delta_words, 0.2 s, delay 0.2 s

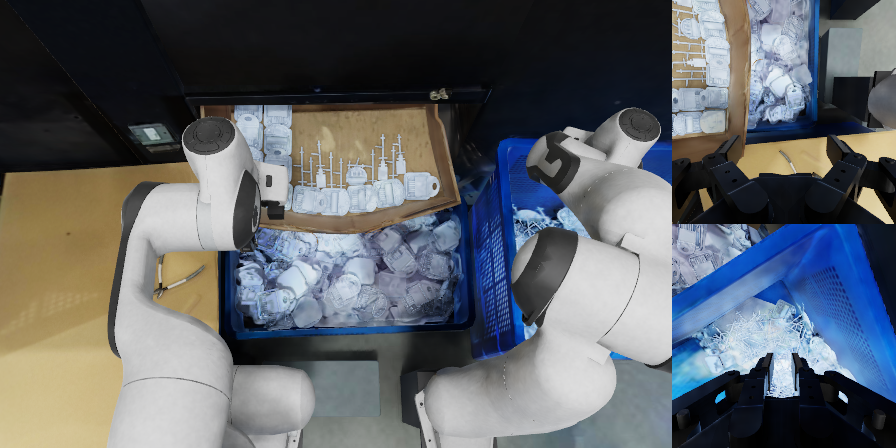R 542 1014 472, 9 99 11, 54 -15 83, 19. L -168 867 324, 1 100 -1, 1 -1 -100, 85. Camera 1622, -1 94 35, 100 1 0

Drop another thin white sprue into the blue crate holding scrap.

R left 5 down 2 ccw 1 tipleft 2 open 1
